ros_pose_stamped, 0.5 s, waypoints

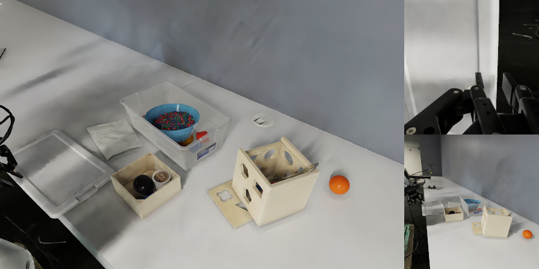R 168 348 45, 43 0 -90, -90 4 -43, 29. Camera 89 -397 661, 58 50 -64, 65 -76 -1
pose: {position: {x: 0.1677, y: 0.3477, z: 0.0451}, orientation: {x: -0.677, y: 0.702, z: -0.153, w: 0.160}}
gripper: {position: 0.0293}

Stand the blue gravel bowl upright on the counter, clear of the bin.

pose: {position: {x: 0.3078, y: 0.2417, z: 0.1242}, orientation: {x: -0.470, y: 0.872, z: -0.050, w: 0.127}}
gripper: {position: 0.0301}
